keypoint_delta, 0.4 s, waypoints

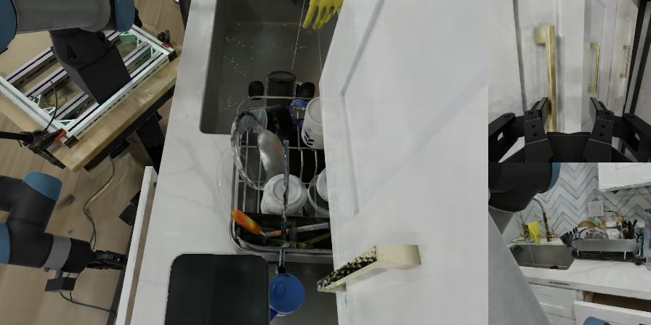R -315 860 144, 65 76 -2, -76 65 2, 50. Camera 951, 0 89 46, 100 1 0

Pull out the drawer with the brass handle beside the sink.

R470463501496504502502497502
